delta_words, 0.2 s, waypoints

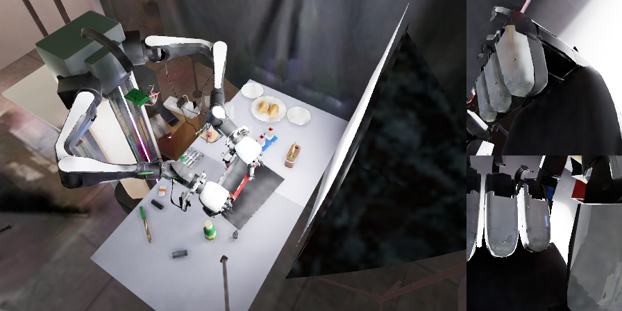R -61 1036 480, 25 88 41, -86 1 51, 18, tips 34 91 71, 35 46 75, 22 74 4, 40 70 -7, 51 71 -24. L 26 1027 626, -38 73 -57, 86 5 -52, 81, tips 30 -121 86, 32 -14 90, 20 -70 21, 33 -71 6, 48 -69 -7. Camera 1161, 0 83 56, 100 0 0

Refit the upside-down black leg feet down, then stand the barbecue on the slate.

R down 1 near 2 tipaway 0 close 18t500500500i500500500 L right 2 down 2 away 1 tipaway 0 close 44t500500500i500500500
